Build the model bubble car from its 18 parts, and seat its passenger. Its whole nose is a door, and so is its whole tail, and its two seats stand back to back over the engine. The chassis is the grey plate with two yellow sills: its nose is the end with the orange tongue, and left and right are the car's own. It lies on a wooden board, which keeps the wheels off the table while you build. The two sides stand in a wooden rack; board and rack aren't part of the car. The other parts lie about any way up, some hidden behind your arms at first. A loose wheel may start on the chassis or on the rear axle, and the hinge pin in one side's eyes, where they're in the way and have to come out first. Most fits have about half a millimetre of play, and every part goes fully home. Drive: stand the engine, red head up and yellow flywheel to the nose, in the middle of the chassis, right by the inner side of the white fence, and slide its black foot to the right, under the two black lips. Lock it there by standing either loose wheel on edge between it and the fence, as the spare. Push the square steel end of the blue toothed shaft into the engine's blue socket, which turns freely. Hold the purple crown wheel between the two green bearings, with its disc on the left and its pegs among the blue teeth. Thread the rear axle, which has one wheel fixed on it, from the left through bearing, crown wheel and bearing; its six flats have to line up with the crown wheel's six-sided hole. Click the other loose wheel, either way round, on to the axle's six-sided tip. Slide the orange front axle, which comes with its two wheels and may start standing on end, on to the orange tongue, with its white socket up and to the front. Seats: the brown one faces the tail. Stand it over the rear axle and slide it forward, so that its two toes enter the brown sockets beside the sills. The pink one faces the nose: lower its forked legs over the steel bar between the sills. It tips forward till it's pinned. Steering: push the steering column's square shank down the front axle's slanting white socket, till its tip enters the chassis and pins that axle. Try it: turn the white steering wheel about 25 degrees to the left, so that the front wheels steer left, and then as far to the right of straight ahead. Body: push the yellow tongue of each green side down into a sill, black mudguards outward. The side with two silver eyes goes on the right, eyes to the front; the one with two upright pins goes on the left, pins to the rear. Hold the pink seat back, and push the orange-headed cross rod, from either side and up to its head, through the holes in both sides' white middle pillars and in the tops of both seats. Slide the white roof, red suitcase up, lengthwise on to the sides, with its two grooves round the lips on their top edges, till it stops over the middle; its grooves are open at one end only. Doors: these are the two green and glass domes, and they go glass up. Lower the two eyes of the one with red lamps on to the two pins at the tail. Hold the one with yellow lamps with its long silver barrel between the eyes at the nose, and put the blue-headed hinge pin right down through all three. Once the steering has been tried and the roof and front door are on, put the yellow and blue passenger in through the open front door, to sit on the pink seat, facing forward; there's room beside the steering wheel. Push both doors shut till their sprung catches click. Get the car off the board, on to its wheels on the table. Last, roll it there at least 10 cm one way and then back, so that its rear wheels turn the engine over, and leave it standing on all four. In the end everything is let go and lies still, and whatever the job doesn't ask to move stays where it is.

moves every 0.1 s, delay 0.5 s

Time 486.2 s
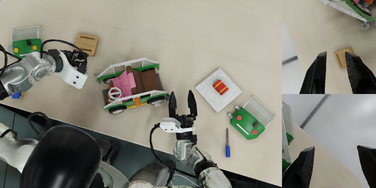C572 R526692316496474596575435485059e540670245 L454689339552574543450567445025e393651291

R524512506497516517500
R524514505497516517500
R524516504496516517500
R523516504496516517500
R522518504496516517500
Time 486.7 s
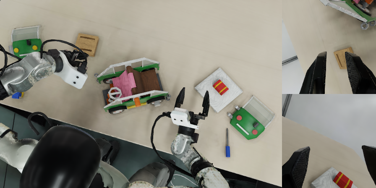C572 R538696318526482595584456469071e539673245 L454689339552574543450567445025e393651291

R520519504497516517500
R518518504498515516500
R512510503499510510500
R510508502499509509500
R507509502499509509500
